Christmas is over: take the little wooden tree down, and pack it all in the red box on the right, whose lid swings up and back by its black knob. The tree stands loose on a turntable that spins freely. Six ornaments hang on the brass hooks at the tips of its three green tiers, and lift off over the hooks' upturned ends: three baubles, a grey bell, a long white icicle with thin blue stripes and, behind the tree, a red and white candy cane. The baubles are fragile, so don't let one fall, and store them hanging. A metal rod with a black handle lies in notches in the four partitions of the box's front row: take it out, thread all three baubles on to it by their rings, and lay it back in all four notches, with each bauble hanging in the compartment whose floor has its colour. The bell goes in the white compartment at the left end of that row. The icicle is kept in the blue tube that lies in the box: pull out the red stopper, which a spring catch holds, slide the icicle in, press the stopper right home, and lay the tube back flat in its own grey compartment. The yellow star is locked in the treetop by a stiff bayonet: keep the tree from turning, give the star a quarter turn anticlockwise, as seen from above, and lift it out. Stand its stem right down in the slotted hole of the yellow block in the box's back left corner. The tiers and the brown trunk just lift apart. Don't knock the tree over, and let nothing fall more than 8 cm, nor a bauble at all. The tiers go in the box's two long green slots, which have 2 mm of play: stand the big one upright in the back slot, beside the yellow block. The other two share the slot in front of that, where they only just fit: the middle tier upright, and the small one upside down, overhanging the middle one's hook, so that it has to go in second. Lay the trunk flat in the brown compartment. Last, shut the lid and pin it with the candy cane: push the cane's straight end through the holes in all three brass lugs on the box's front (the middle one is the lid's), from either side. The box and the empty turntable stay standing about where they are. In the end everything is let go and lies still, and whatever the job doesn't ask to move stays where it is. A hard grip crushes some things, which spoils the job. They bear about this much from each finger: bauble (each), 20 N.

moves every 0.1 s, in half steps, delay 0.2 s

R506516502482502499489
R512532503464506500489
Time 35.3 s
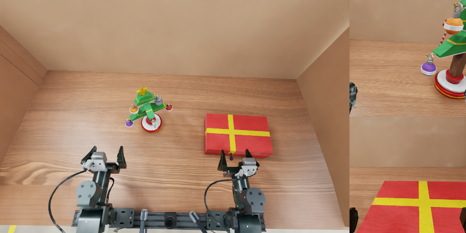C563 R554669301499504600600505500095 L429668306502510599600498498094

R516538501452506499484
R520524501454508497489
R522522499454508497484
R520526497454508497489
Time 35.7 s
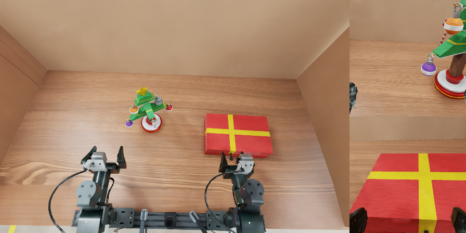C563 R554680301500533594600506498074 L429668306502510599600498498094

R522526493454508495484
R522526493454506495489
R522522491456506494485
R522518491458506494490
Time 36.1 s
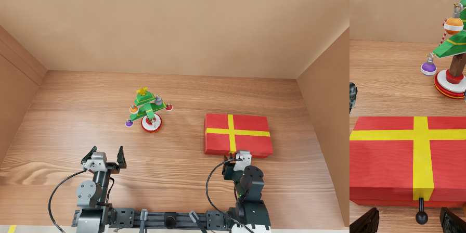C563 R556690298502563577600505494053 L429668306502510599600498498094

R520510495466504496490
R520502499476504495494
R516490505490502495500
R513482509
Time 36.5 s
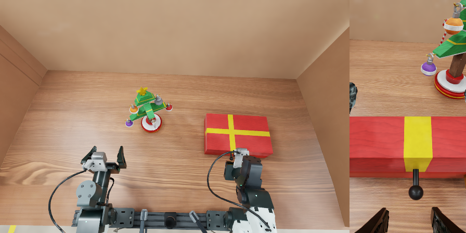C563 R558696294502582558600503492039 L429668306502510599600498498094

R511478511504502496500
R511478511506502496500
R509480512504502496500
R507484510
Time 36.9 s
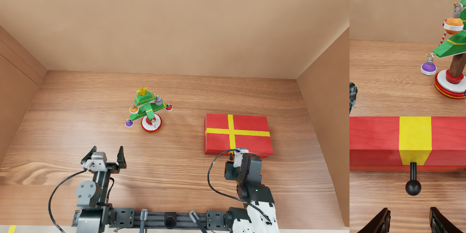C563 R558697294503583555600502492038 L429668306502510599600498498094

R504490506
hold
hold
hold
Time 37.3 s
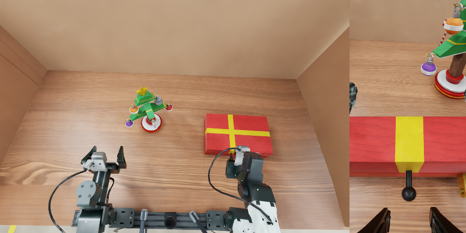C563 R559695295505583556600500491038 L429668306502510599600498498094

R499522516
R498544534502498502500
R496554530500498502491
R492568506490498503491
R492552492490498503500
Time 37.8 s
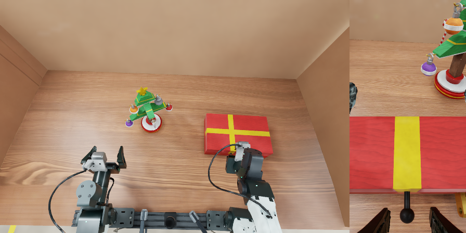C563 R560697302505580560600500491034 L429668306502510599600498498094

R493536488492498502500
R493528482494498502500
R493524482
R491524482494498502500
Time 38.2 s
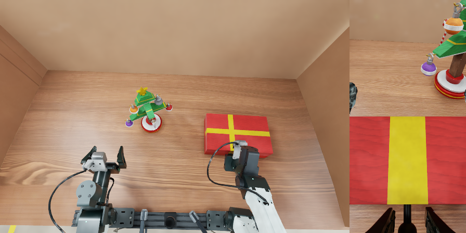C563 R560700303505581559600500491030 L429668306502510599600498498094

R491522484
R493516488
R496510494
R496504496
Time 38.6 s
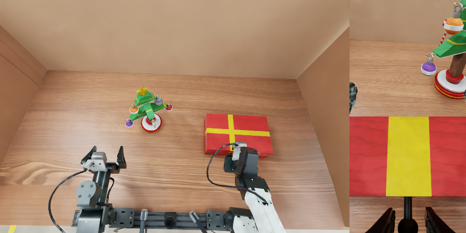C563 R560702302505582557600500491030 L429668306502510599600498498094

hold
hold
hold
hold
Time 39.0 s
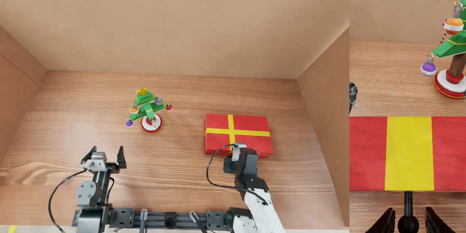C563 R560703301505582556600500491030 L429668306502510599600498498094

R500500500500500500495
R500500500500500500495
R500500500500500500494
R500500500500500500494
R500500500500500500494
R500500500500500500494
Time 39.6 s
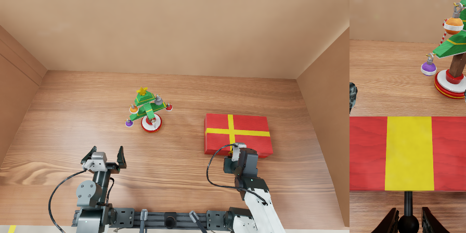C563 R560703301505582556600500491021 L429668306502510599600498498094

R500500500500500500494
R500500500500500500494
R500500500500500500495
R500500500500500500495
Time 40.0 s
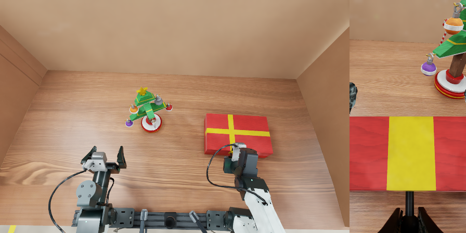C563 R559703301504582556600500492017 L429668306502510599600498498094

R498480498502500500507
R498462498
R498426508
R501396526
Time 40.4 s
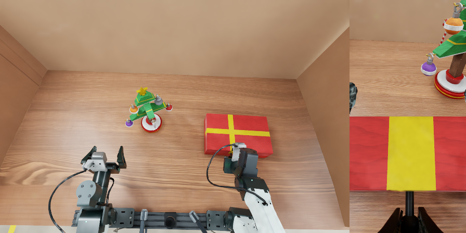C563 R559702300504583556600500492017 L429668306502510599600498498094

R502378546510500499500
R503368560514500499500
R506368572514500499500
R507366584518500499500
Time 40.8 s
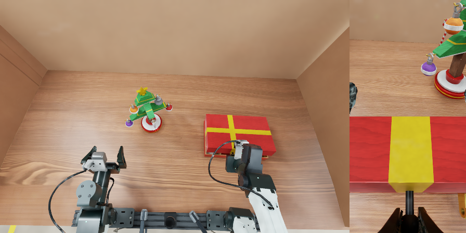C563 R559690300504586550600500493017 L429668306502510599600498498094

R507366598520502499500
R508366608522502499500
R510376612520502499500
R510390610518502499500
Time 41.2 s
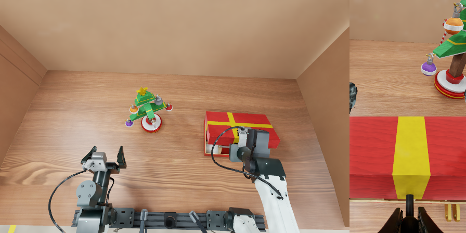C563 R560675310503587550600501493017 L429668306502510599600498498094

R510410606514502499500
R509428600512502499500
R508446582510504497500
R508456580506504498500
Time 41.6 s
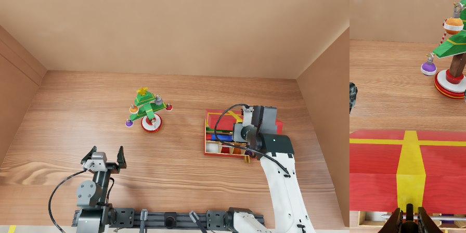C563 R561661325503584555600501494017 L429668306502510599600498498094

R509460586
R508464582506502500500
R508472582
R507476584
